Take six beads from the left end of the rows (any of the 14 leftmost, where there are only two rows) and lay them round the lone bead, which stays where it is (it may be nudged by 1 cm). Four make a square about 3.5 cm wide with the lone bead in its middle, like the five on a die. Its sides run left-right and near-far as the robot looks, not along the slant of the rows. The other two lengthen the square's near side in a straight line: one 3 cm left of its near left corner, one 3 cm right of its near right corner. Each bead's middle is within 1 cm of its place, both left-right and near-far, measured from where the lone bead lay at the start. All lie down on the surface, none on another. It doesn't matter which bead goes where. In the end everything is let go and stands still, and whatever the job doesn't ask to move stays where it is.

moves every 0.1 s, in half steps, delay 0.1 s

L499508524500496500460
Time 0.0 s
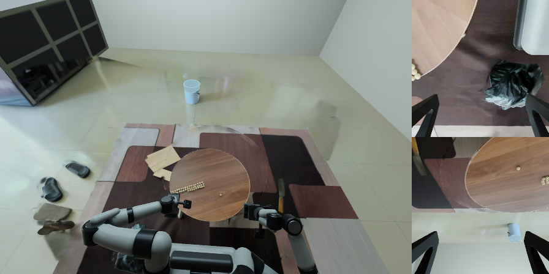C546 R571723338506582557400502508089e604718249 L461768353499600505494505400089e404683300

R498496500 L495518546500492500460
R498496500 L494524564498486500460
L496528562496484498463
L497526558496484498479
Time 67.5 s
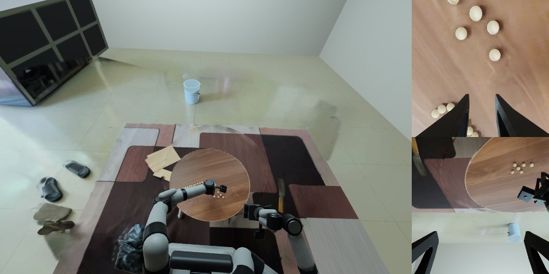C546 R571723338506582557400502508089e604718249 L519793393505599512483513402026e455709336

L428498508492478498500
L440504508494484502500
L446504503494484502500
L444500503492482500500
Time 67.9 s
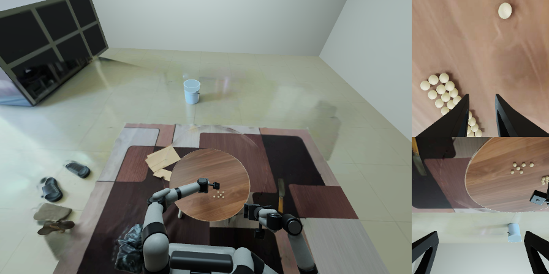C546 R571723338506582557400502508089e604718249 L507792395503599510494510401026e449708335

L428500508492478500500
L442504503494484500500
L446502501494484500500
L440502504492482498500
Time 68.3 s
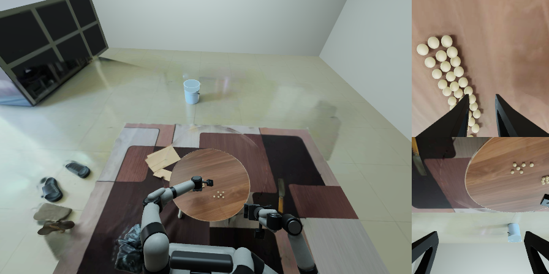C546 R571723338506582557400502508089e604718249 L495792398501600508506508400026e444707334

L432500506492480498500
L448504499492486500500
L448506499492486500500
L438506502492484498500
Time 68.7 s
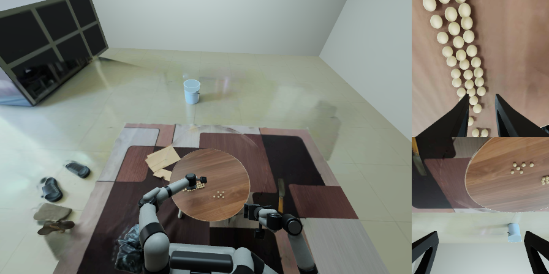C546 R571723338506582557400502508089e604718249 L485791400501600505516505401026e440706333

L424504507492480498500
L444506499492486500500
L458508497494492500500
L466508498494494498500
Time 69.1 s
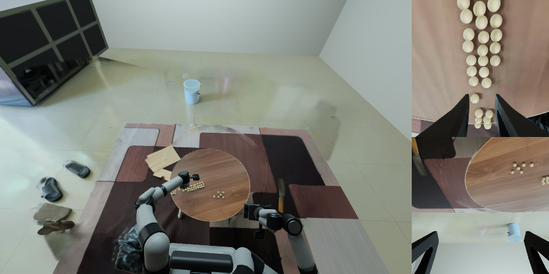C546 R571723338506582557400502508089e604718249 L472792402499600503526503403026e436705332

L458506501494492496500
L466506498496492498500
L476512495496494498500
L484516497496496498500
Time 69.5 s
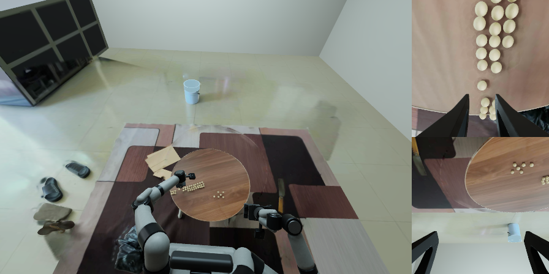C546 R571723338506582557400502508089e604718249 L465792403499600502530502405026e435705331

L482516497
L488512497
L494512496
L498514496
